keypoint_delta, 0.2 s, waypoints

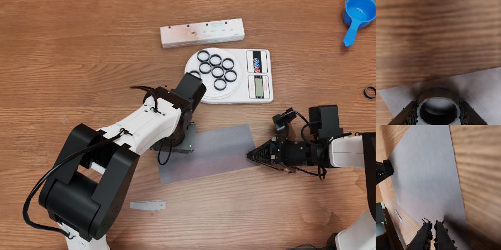R 137 887 234, -84 53 10, 53 85 -7, 0. L -49 883 258, -3 100 0, 100 3 -7, 30. Camera 901, -1 94 33, 100 1 0

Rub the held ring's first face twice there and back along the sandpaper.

R511514492512519503515517501 L534493499489496504550501500
